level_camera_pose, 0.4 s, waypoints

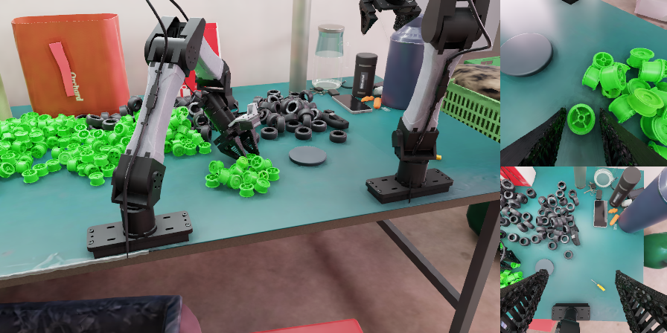R 337 225 1158, -13 88 46, 95 -2 30, 94. L 0 528 1015, 58 71 -40, -56 -1 -83, 49. Camera 547, 0 48 88, 100 0 0
R584556539487588546595498530094 L500632504558571460444499417049

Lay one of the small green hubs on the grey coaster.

L499626503557572460444499417050
